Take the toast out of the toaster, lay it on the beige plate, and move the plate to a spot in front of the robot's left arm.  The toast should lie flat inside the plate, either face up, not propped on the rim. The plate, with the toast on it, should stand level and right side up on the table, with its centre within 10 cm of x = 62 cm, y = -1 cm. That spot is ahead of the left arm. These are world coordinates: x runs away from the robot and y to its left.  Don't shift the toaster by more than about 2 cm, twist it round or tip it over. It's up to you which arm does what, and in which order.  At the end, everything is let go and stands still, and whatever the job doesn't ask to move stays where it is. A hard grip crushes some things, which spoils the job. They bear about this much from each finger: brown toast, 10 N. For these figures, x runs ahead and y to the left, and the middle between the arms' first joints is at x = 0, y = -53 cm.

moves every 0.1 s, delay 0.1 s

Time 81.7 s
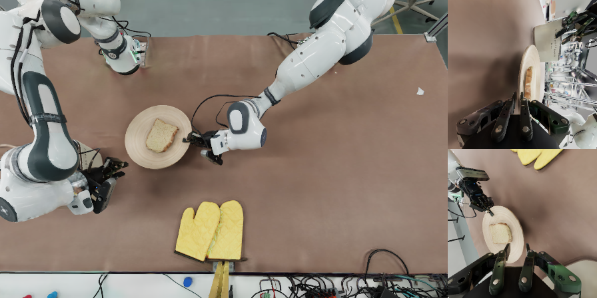C571 R403700298530583548455556431038e366617380 L455721333412545515456411507009e587627385

hold
L508499499
L515499499500499500491
L529499498500498500491
L543498498500497500491
L539497502
L545495505
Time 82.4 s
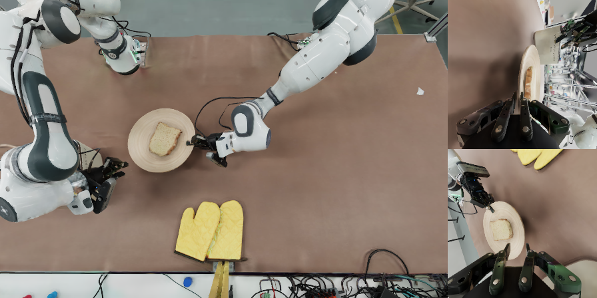C571 R403700298530583548455556431038e366617380 L460722330411544512457410506009e590626384

L547493507500499498491
L552492509501498498491
L542492511
L545493512501499498491
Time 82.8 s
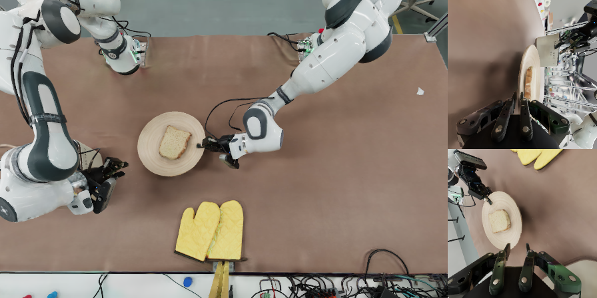C571 R403700298530583548455556431038e366617380 L471722327410543509457410505009e598622382

L547493512501499498491
L552493511501499498491
L543493512
L545492512501499499491
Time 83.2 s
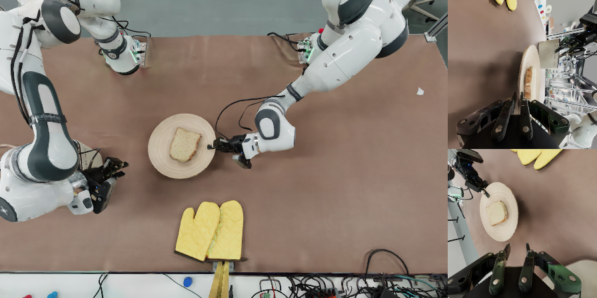C571 R403700298530583548455556431038e366617380 L483722326411544506456410504009e605617381

L546491512
L551491512501499499491
L542491513
L544491513501499500491
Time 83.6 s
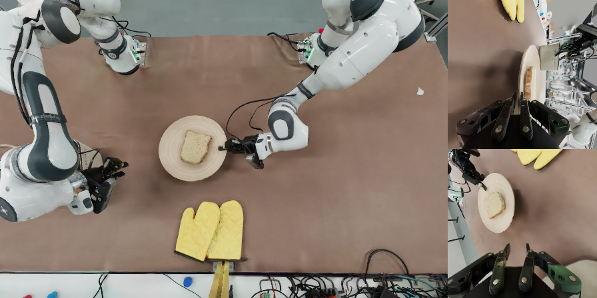C571 R403700298530583548455556431038e366617380 L495722324411545503455411503009e612613382

L545491514
L550491513501499500491
L541491514
L543491513501499499491
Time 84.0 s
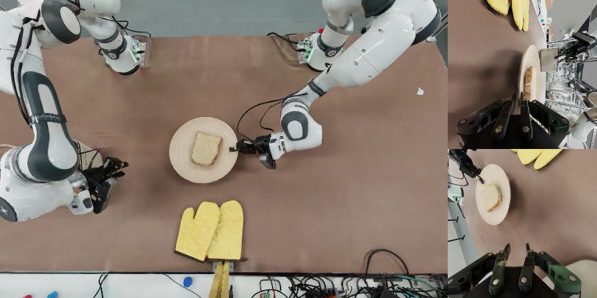C571 R403700298530583548455556431038e366617380 L507722323410544500456410501009e618609383

L545492513
L550492513501499499491
L541493514
L544493514502499499491
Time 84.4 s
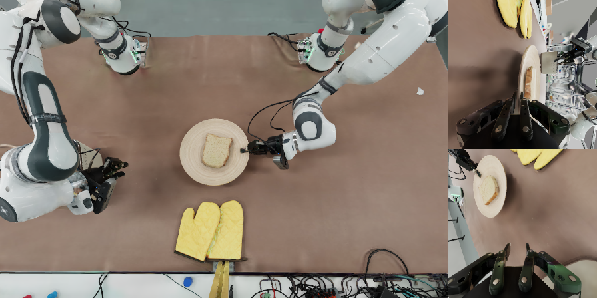C571 R403700298530583548455556431038e366617380 L518721321410545498455410500009e624606385

L545493514502499499491
L549493513501499499491
L540492514
L542492514501499500491
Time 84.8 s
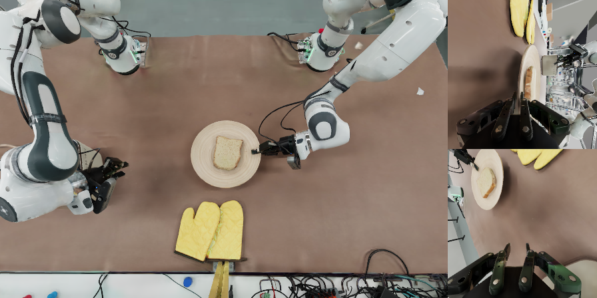C571 R403700298530583548455556431038e366617380 L530721320411545495455411499009e629603387

L544493515
L549494514502499499491
L540494515
L541494516502500499491
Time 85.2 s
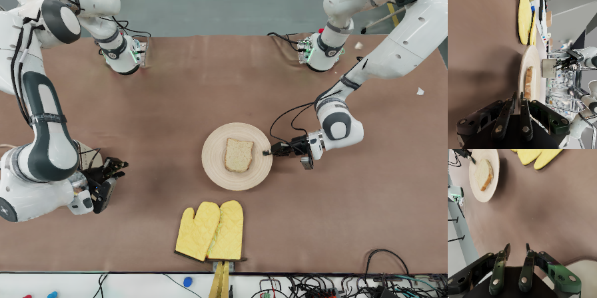C571 R403700298530583548455556431038e366617380 L542721318411544491456410497009e634600389

L543494517502500499491
L548494517
L539495518
L541495518502502499491
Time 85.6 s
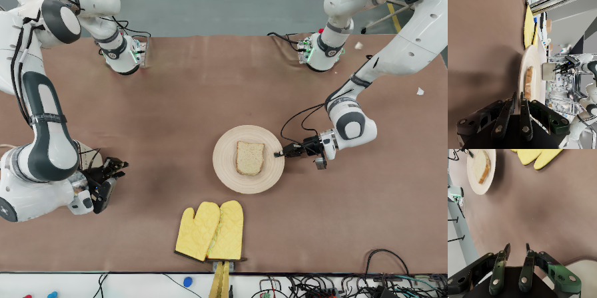C571 R403700298530583548455556431038e366617380 L554721316411544487456410495009e638598391

L542495519502501499491
L547496519502501498491
L538495520502502498491
L539495520502502499491
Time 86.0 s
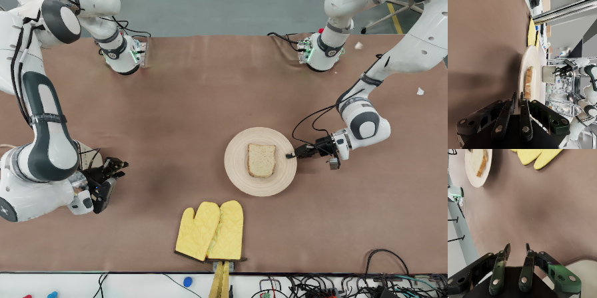C571 R403700298530583548455556431038e366617380 L566721314412544484457410494009e642597393

L540495519502502499491
L545496519502501499491
L537496520503502499491
L538496520503502499491
